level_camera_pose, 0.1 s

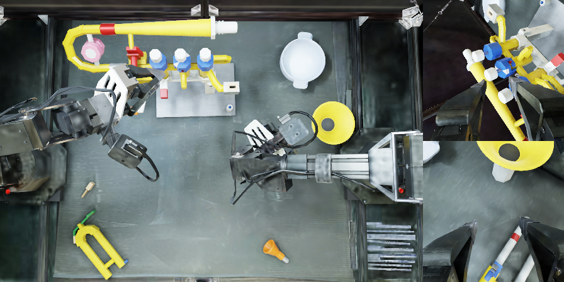R 205 777 63, 64 70 31, 55 -13 -83, 50. L -90 548 153, 69 57 45, -47 82 -31, 28. Camera 857, 2 100 8, 100 -2 0
R551694266564570531555487417050 L477637288569557545453582469028

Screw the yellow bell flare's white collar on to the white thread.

R560697267574556538550493414051 L477637288569557545453582469029
